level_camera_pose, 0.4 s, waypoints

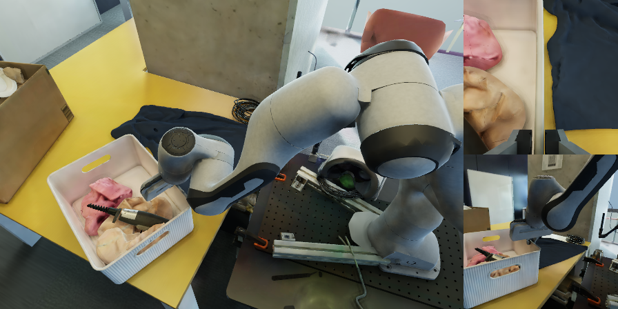R -176 693 481, -23 93 28, 75 -1 66, 10. Camera 841, 0 76 65, 100 0 0
R456673370477593528575499566010

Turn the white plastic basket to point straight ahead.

R454675371478594526576500565000
